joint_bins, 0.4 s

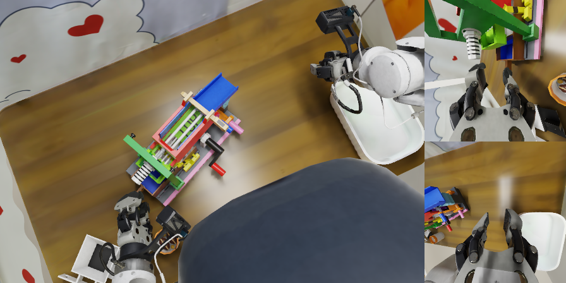R joints 72 -28 -97 -119 41 17 9, 406 -347 180, 52 16 -84, -5 -97 -22, 33. L joints 28 -29 32 -134 113 37 -60, 301 151 145, 83 -28 -49, -56 -24 -80, 35. Camera 179 25 1030, 20 -9 -98, -42 -91 0

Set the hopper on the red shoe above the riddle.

128 128 128 128 128 128 128 70 130 146 133 125 92 136 156 63
